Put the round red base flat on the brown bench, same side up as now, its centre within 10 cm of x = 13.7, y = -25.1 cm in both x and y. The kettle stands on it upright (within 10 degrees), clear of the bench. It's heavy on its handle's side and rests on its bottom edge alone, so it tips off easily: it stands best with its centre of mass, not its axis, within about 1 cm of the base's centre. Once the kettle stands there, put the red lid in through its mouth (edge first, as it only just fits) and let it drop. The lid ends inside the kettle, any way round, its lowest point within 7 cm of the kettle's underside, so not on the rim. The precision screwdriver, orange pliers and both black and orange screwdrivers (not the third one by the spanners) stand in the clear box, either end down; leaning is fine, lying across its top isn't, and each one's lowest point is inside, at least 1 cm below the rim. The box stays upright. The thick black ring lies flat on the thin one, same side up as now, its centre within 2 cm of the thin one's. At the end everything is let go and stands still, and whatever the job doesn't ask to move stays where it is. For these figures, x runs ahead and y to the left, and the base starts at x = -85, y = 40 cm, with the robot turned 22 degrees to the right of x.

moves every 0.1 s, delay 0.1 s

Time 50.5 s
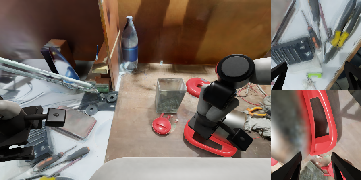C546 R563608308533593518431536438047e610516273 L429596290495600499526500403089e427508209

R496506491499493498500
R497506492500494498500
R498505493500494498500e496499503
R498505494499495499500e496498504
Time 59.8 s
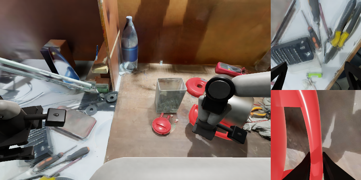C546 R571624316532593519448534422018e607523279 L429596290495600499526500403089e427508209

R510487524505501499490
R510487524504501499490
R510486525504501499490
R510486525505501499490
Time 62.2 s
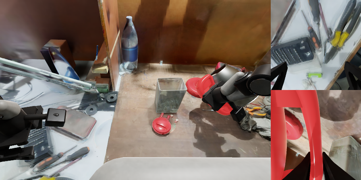C546 R577610345495584555424533443018e615515262 L429596290495600499526500403089e427508209

R508482521510503505490e498493495
R505479522510503505490
R500476524511502508490
R501476525512503508490
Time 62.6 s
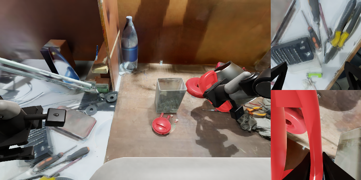C546 R578607350490578562420531448018e615515260 L429596290495600499526500403089e427508209

R505482521510504506490
R506483520510504506490
R505479522511504507490
R505477524511504508490
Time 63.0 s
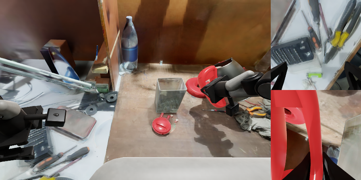C546 R576604354483570569416527453018e616516260 L429596290495600499526500403089e427508209

R505479522510503507490
R504480521511503507490
R502480521511503508490
R502479522511504508490
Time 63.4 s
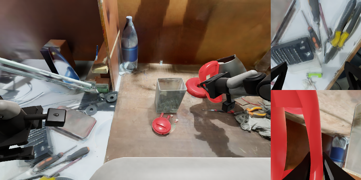C546 R576601359479561576412522458018e616517260 L429596290495600499526500403089e427508209

R503480520510503506490
R500480520510503507490
R500480521511503507490
R499479523511503508490
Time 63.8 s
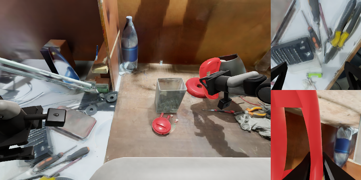C546 R576598364476552582409517462018e617519261 L429596290495600499526500403089e427508209

R499480521510503507490
R500480522511504507490
R499481523511504508490
R500483524511504508490
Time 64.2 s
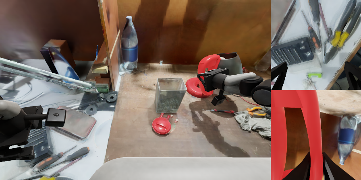C546 R574596369473542587407511465018e617523264 L429596290495600499526500403089e427508209

R500483521510503507490
R501485519510503506490e496507511
R503486519509503506490e496507511
R502487518509503506490
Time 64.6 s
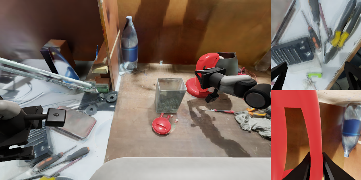C546 R573596374472532590405506468018e616527268 L429596290495600499526500403089e427508209

R501484518509503506490
R501486516508502505490
R502487515507502504490
R504485514507502504490
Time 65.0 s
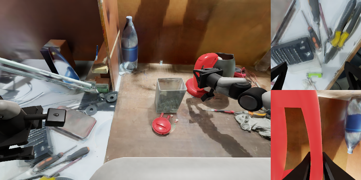C546 R572596377472526592405502470018e615531271 L429596290495600499526500403089e427508209

R503485513507502504490
R503486513507502504490
R504487512507502503490
R504487512507502503490
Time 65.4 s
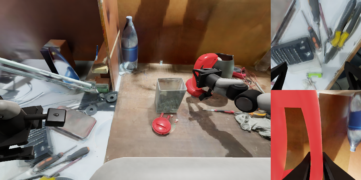C546 R573597379472521594404499472018e615535272 L429596290495600499526500403089e427508209

R504486512507502504490
R503486512507502504490
R503486511507501504490
R503487511507501503490
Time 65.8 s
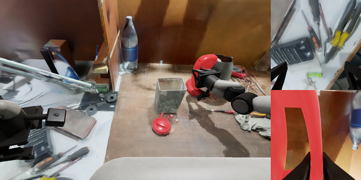C546 R573599380473517595404496473018e614538274 L429596290495600499526500403089e427508209

R504486512507502503490
R504486512507502504490
R503486511507502504490
R504485509505501502490
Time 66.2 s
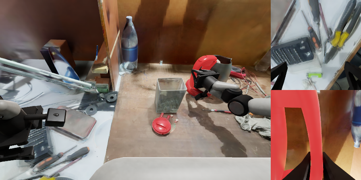C546 R573600382473512595404494474018e613541275 L429596290495600499526500403089e427508209

R504484508504501501490
R505483508504501501490
R505482509504502501490
R505482509505502500490
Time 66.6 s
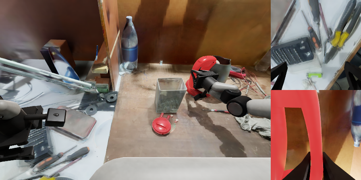C546 R572600382472512595404493473018e613542275 L429596290495600499526500403089e427508209

R506483509505502500490
R505483508504501500490
R505482508504501500490
R505482508504502500490
R505482509505502501490
R505483509505502500490
R505482508505501500490
R505482508505501501490
R500500500500500500490 B500500500
hold
R501497501
R502492504
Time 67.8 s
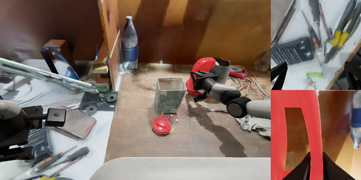C546 R572602381472513595404493473018e613543275 L429596290495600499526500403089e427508209

R502492504
R504487506503501500490
R506482509504501501490
R506482509504501501490
R506477511505502501490
R507472513506503500490
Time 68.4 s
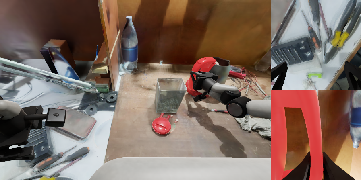C546 R572602381472513595404492472018e613543275 L429596290495600499526500403089e427508209

R509468515507503500490
R509464517507503501490
R509467515507502501490
R508477516509502499490
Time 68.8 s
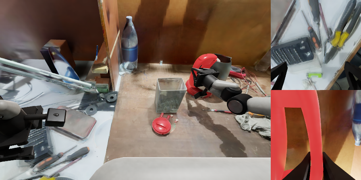C546 R573598384473510596404493473018e613542276 L429596290495600499526500403089e427508209

R507486518512501496490
R506489515511501497490
R501493510508500498490
R501493509507500498490
